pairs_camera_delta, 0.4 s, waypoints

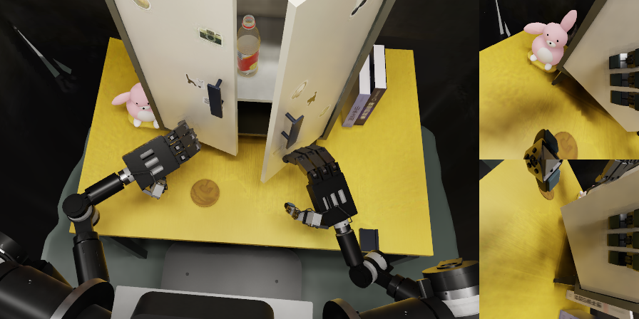R 159 88 1210, -38 8 92, -26 95 -19, 111, tips -110 -43 143, -156 -168 131, -132 -190 131, -105 -209 123. L -216 11 1252, -24 -1 97, 35 -93 8, 114, tips -112 41 144, -161 174 130, -137 197 129, -105 210 122. Camera 1382, 0 -35 -94

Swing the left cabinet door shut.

R: position x=-13 y=-15 z=+7 rotation rx=-0.2 ry=+0.1 rz=+0.0 grip=-1 thumb thumb_x=+0 thumb_y=+0 thumb_z=+0 index index_x=-1 index_y=-1 index_z=+0 middle middle_x=+0 middle_y=+0 middle_z=+0 ring ring_x=+0 ring_y=+1 ring_z=+0 | L: position x=+19 y=+0 z=+4 rotation rx=-1.3 ry=+2.6 rz=-4.8 thumb thumb_x=+0 thumb_y=+0 thumb_z=+0 index index_x=+0 index_y=+0 index_z=+0 ring ring_x=+0 ring_y=+0 ring_z=+1
